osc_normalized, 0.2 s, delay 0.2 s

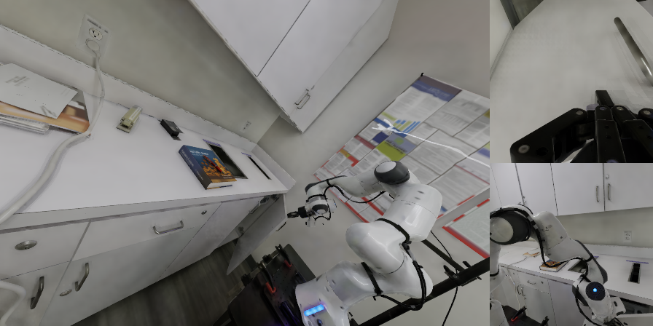R 323 -450 -86, 40 -4 -92, 20 98 4, 0. Camera 241 692 356, 46 -84 -29, -59 -53 60

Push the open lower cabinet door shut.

[0.221, 0.069, -0.007, -0.020, -0.045, 0.069, 1.00]
